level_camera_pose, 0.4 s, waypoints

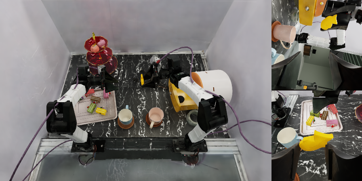R 25 708 474, -99 11 -10, -9 12 99, 47. L -130 723 471, 98 13 15, 10 -97 20, 54. Camera 953, -2 86 51, 100 2 0
R506677369401511490491512599047 L467681368598513515510403520054

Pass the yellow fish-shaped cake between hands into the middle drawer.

R527681369411545493497508600003 L464676363599508508508400503054
